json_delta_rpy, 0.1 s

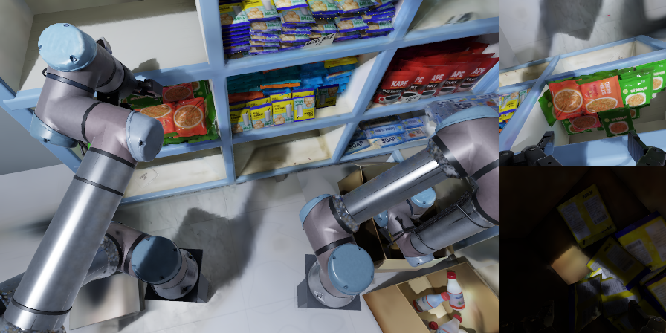R 272 -600 161, 5 -22 -97, 60 79 -15, 87. L 376 315 753, 48 1 -88, -1 100 1, 88. Camera -155 -2 1346, 48 3 -87, 5 -100 0

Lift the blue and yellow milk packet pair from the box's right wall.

{}
